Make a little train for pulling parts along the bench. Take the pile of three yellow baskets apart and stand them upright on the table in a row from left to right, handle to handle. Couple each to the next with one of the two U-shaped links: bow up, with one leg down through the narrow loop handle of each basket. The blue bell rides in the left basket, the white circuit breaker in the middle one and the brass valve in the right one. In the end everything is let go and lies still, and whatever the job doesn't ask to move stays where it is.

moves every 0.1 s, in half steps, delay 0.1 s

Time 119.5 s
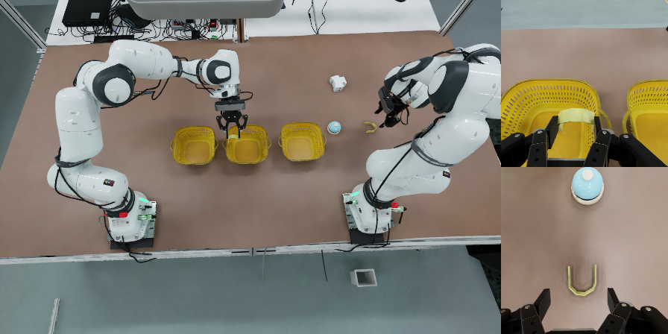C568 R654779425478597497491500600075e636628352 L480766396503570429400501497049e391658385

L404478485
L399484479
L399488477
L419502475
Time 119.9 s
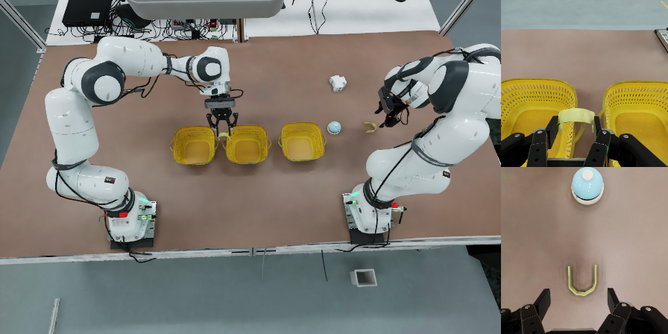C568 R654779425478597497491500600075e636628352 L468764397502570429400499497049e385654383

L437518478
L463528479
L479536483
L488528488
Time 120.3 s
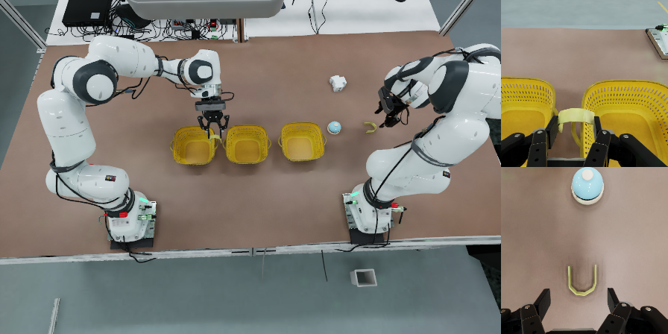C568 R654779425478597497491500600075e636628352 L460767395502570429400499497049e382651382

L492522492
L494514496
L494510498
L492508498
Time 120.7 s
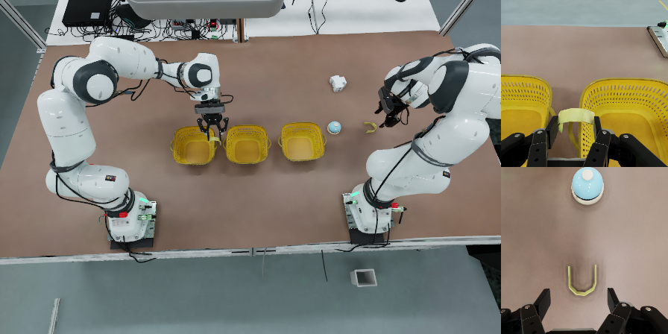C568 R654779425478597497491500600075e636628352 L459770394502570429400499497049e382651382

L488508498
L484506496
L484500496
L484496496
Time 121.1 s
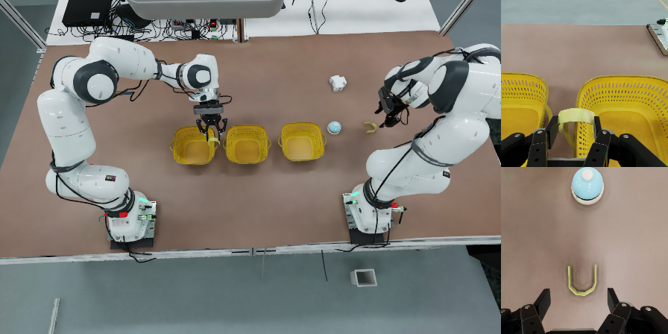C568 R654779425478597497491500600075e636628352 L457771395502570429400500497049e381651382

L484492496
L484490496
L484490496
L486488496
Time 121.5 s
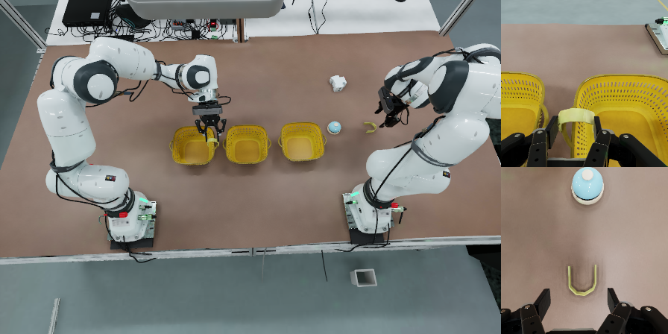C568 R654779425478597497491500600075e636628352 L456772394502570429400499497049e381651382

L488488496
L488486496
L490486496
L492488496
